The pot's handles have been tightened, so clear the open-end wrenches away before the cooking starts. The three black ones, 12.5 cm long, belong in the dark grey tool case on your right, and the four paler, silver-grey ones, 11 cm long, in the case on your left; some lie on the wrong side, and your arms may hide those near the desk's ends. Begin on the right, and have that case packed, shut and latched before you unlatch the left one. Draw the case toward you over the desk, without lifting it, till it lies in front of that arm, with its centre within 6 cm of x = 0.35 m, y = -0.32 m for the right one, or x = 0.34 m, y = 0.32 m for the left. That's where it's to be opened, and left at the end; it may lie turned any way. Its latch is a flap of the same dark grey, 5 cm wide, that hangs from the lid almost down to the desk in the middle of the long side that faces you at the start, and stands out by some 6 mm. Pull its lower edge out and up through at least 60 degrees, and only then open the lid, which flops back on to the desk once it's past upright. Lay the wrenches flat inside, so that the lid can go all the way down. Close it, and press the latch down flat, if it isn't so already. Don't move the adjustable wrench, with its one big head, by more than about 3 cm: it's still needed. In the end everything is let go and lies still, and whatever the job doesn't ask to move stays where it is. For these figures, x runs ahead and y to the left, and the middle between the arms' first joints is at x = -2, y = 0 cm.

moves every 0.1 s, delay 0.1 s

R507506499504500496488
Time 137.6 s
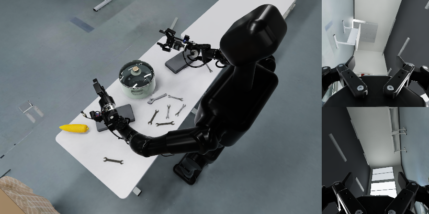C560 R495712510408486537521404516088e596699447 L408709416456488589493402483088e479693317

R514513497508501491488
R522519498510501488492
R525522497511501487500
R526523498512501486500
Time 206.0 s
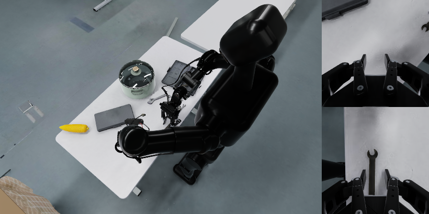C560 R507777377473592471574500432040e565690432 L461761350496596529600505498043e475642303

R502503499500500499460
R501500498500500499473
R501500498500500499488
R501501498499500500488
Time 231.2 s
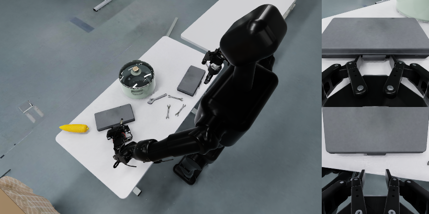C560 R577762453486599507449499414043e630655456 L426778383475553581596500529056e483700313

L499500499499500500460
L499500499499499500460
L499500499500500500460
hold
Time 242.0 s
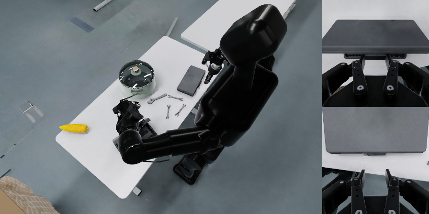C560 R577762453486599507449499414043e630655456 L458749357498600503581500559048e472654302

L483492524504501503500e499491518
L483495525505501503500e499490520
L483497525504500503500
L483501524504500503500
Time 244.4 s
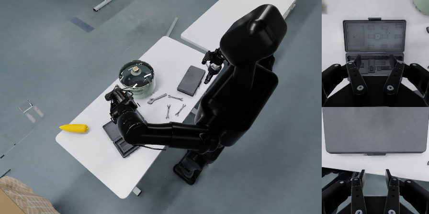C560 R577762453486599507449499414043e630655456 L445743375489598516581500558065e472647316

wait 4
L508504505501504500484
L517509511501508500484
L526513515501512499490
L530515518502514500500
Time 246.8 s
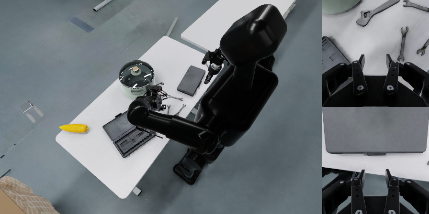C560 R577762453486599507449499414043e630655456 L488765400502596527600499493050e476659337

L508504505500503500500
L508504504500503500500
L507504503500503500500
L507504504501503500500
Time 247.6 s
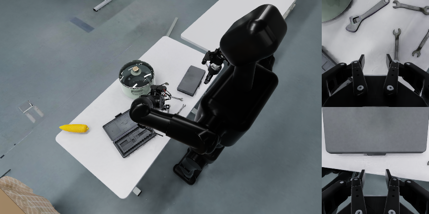C560 R577762453486599507449499414043e630655456 L493767403504596528599500485050e477661341

hold
hold
L510503504
L520506507
L531509510
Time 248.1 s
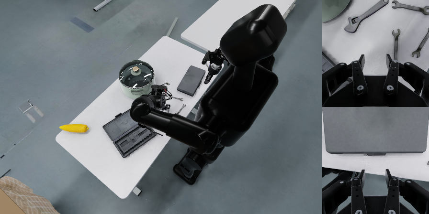C560 R577762453486599507449499414043e630655456 L495768404504596528599501485050e478662342

L535511511
L531509509
L522514507
L517521507
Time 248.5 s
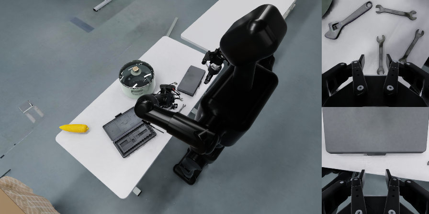C560 R577762453486599507449499414043e630655456 L507772408504596528599500485050e482667348

L511520503
L505515500e502518498
L500509500e500515495
L501507500
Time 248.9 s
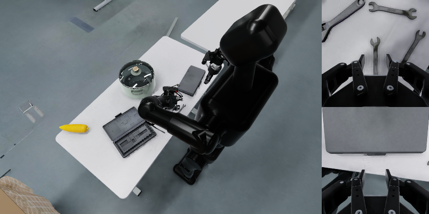C560 R577762453486599507449499414043e630655456 L510779409504596528599500484050e484674350

L500503500500499499460
L501501500500500499460
L501500501500500500462
L500499501500500500480
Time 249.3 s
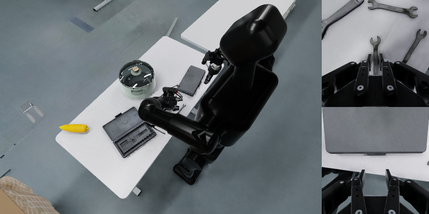C560 R577762453486599507449499414043e630655456 L510780409505596528599500485020e484676349

L500499500500500500480
L500500500500500500480
L500487501
L500475501
L499468502
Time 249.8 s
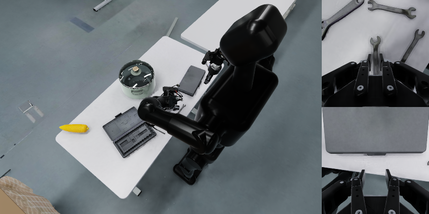C560 R577762453486599507449499414043e630655456 L511777408505596527599499485020e483674349

L498468501
L499481501
L499494501
hold
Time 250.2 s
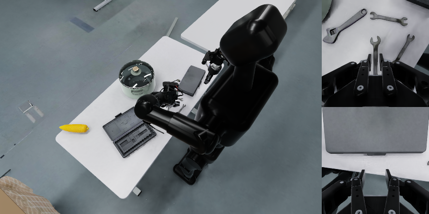C560 R577762453486599507449499414043e630655456 L510768409505596528599500484020e481667347

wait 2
L492500493
L484499487
L476500480
L473500477
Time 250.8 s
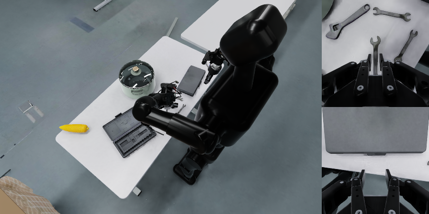C560 R577762453486599507449499414043e630655456 L506768405505596528599500484020e479666344

L474500478
L474499478
L473499477
L470499476
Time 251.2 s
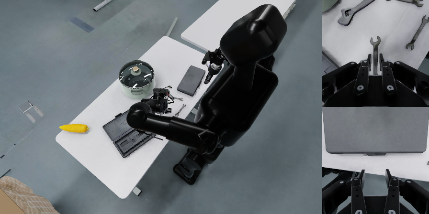C560 R577762453486599507449499414043e630655456 L496767397505596528599499484020e475663335

L482500485
L482500485
L478499481500501500490
L470499475
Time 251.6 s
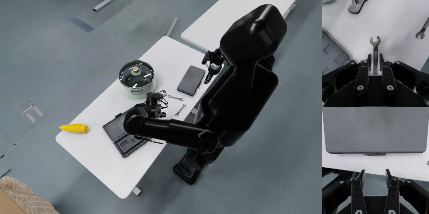C560 R577762453486599507449499414043e630655456 L488767389505596528599499484020e472660327

L470499476
L470500476
L470499476500500500490
L481499485
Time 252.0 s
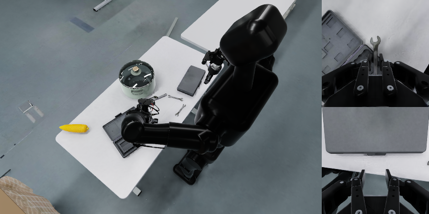C560 R577762453486599507449499414043e630655456 L476767380506596528599499483020e471658319

L481499485
L478499481
L469500475
L470500475
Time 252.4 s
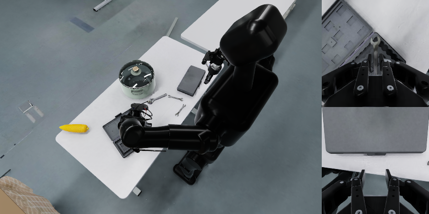C560 R577762453486599507449499414043e630655456 L467767373506596528598499483020e471656314

L471500474
L471500474500500501490
L482500484
L483501484
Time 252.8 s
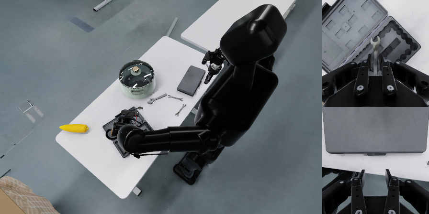C560 R577762453486599507449499414043e630655456 L456766364505596528598500483020e471655309

L478502480
L473503475
L480511481
L486520486
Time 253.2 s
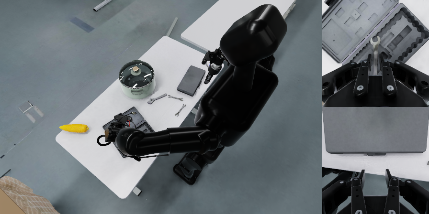C560 R577762453486599507449499414043e630655456 L447767357505596529599500483020e471657307

L495520492
L500515496
L501507500500501499514
L500503500500501499514
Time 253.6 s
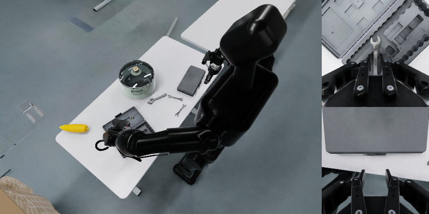C560 R577762453486599507449499414043e630655456 L445773354505596528598500483021e471662309

L500501501500501500511
hold
hold
hold
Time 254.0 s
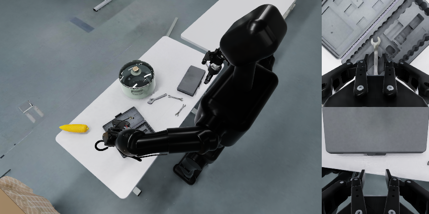C560 R577762453486599507449499414043e630655456 L445774354505596528598500482032e471662309

hold
L501486501
L501473501
L508472508501501500517
L519478515501504500517
L523482517501505500510
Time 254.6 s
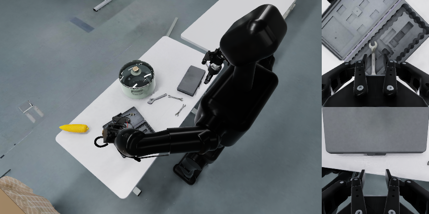C560 R577762453486599507449499414043e630655456 L448765356506596528598499480043e471656307

L524488519501505500500
L527494520502505499500
L530496523502506499500
L520497515501504499500
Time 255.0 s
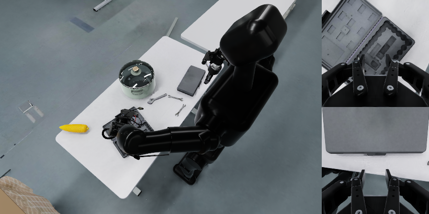C560 R577762453486599507449499414043e630655456 L459761364509595530596499473049e472652307

L520497516501504499500
L524498519501504500500
L531498523502506499500
L521499515501504499500
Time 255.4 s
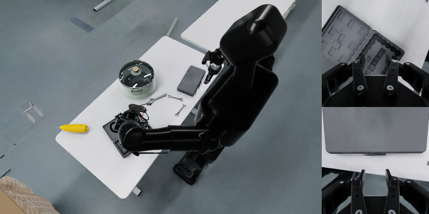C560 R577762453486599507449499414043e630655456 L469760371512595531594499467049e472651311

L520500515501504499500
L525500520501505500500
L531500523502506499500
L521500515501504499500
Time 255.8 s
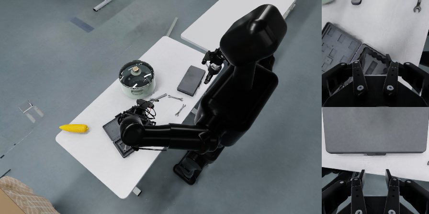C560 R577762453486599507449499414043e630655456 L479760378514594531592499460049e472652315

L520502514501503499500
L525504518501505499500
L532504521501506499500
L521503514501504499500
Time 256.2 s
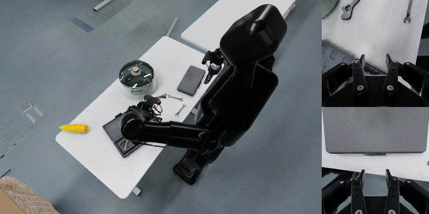C560 R577762453486599507449499414043e630655456 L488761385517593532589499455049e472654321

L522504514501504499500
L525506518501505500500
L531506521501506499500
L521505514500504499500
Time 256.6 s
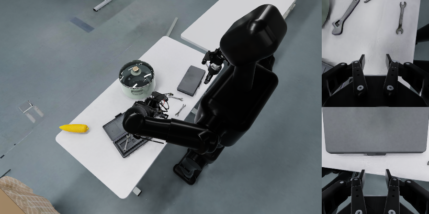C560 R577762453486599507449499414043e630655456 L498763392520592533586500449049e473657328

L520505514501504499500
L521506516501504499500
L522506515501504499500
L517505512501503500500
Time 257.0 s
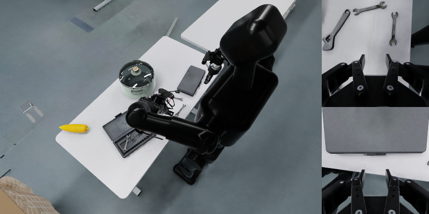C560 R577762453486599507449499414043e630655456 L507765398523592533582499443049e475660335

L513503509
L510502507500502500500
L509503506
L508503505500502500500
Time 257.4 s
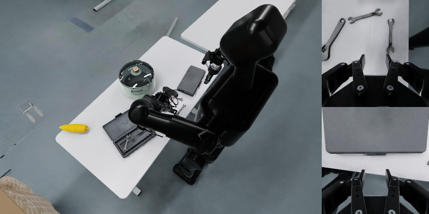C560 R577762453486599507449499414043e630655456 L513766402524591533581500441049e477662339

L506502505
L505501505
L506502504500501499500
L506502504
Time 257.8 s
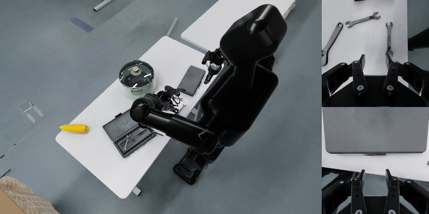C560 R577762453486599507449499414043e630655456 L515766404525591533579500439049e478663342

L504501503
L502500501
hold
hold
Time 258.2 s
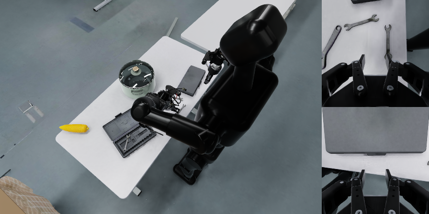C560 R577762453486599507449499414043e630655456 L517767405526591533579500439049e479664343

hold
L510503503
L520506507
L530509509
L532511510
L528509508
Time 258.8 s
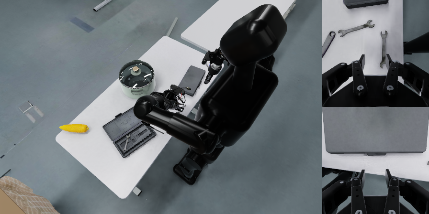C560 R577762453486599507449499414043e630655456 L525769408525591533579500439049e481668347

L521515506
L516522505e510527506
L510520502e506524501
L505514500
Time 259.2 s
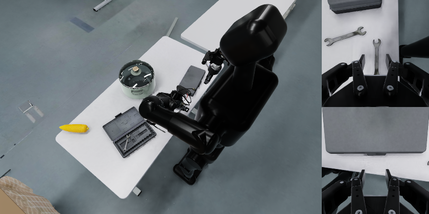C560 R577762453486599507449499414043e630655456 L532776410525591533579500439049e485675351

L501509500
L501507499
L500504499500501500460
L500502499500501500460e499505497
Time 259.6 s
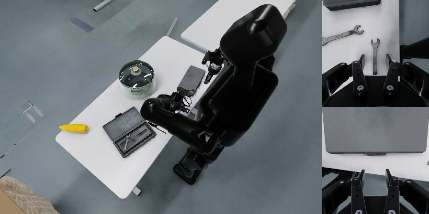C560 R577762453486599507449499414043e630655456 L533779410526591533579500439042e486679351

L500501500500500500464e499505497
L500500500500499500480
L499501499500500500480
L499501499500500500480
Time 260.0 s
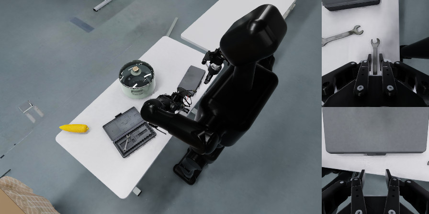C560 R577762453486599507449499414043e630655456 L534780411526591533579500439020e486680350

L499488500
L499475500
L500468502
L499468502
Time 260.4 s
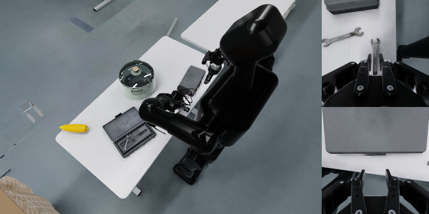C560 R577762453486599507449499414043e630655456 L534774410526591532579499439020e485677350

L499481502
L499493503
hold
hold
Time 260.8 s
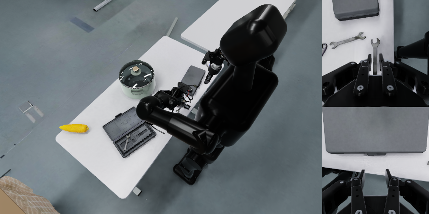C560 R577762453486599507449499414043e629655456 L533767410526591533579500439020e483672348

R490499496501499501506 L492499495500499500490
R481497492501498502506 L484499490500498500490
R471496487501496504500 L475499484500496500490
R468497486501496504500 L471499481500495500490
R471498486501496503500 L473500482500495500490
